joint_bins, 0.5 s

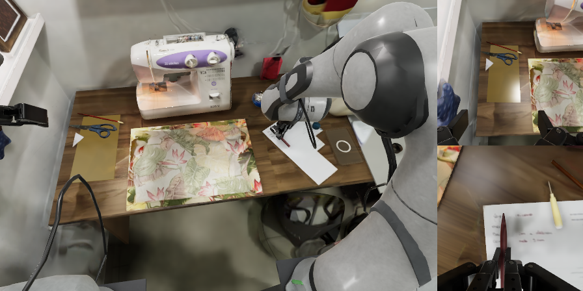R joints 6 20 -8 -135 8 155 -37, 511 -327 29, 1 1 -100, 46 -89 0, 9. L joints 4 -63 6 -161 0 126 8, 352 354 392, 48 -2 -88, -2 -100 1, 88. Camera -18 6 817, 54 -9 -84, -13 -99 3

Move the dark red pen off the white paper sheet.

127 128 128 128 128 128 128 0 128 128 128 128 128 128 128 255
